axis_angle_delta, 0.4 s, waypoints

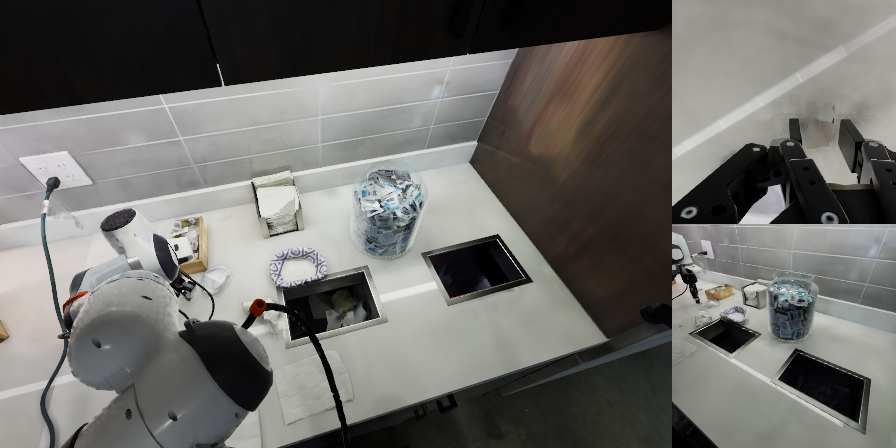R 608 346 23, -2 0 -100, 50 87 -1, 33. Camera 143 -2 855, 60 -13 -79, -20 -98 0

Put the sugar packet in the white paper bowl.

position: 0.5 -0.1 -1.3; rotation: -0.04 -0.27 -0.96 2.2; gripper: 3.3
